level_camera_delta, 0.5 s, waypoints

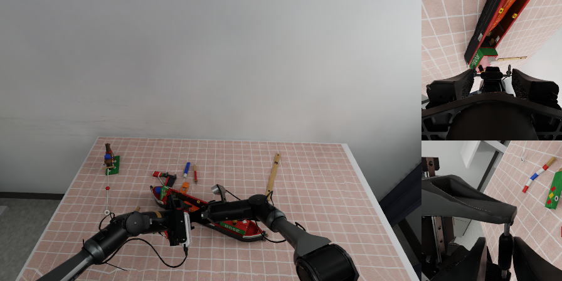R -68 694 337, -95 31 -1, 27 84 48, 22. L -73 694 334, 61 68 41, -13 -42 90, 59. Camera 890, 0 71 70, 100 0 0

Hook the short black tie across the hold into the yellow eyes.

R501504502498500501478 L500500500500500500460
